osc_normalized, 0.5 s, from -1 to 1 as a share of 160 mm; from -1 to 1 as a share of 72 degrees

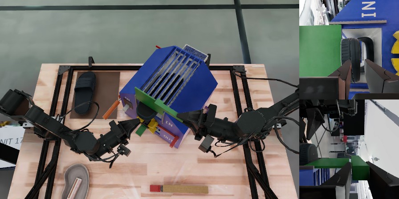R -55 -88 387, 29 96 0, 1 -1 100, 16. L -28 50 263, 57 -82 6, 6 -3 -100, 16. Camera -299 -2 1020, 43 1 -90, 1 -100 -1

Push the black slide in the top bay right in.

[0.000, 0.000, 0.000, 0.000, 0.000, 0.000, 0.89, 0.099, -0.094, -0.015, 0.071, 0.060, 0.018, 0.66]
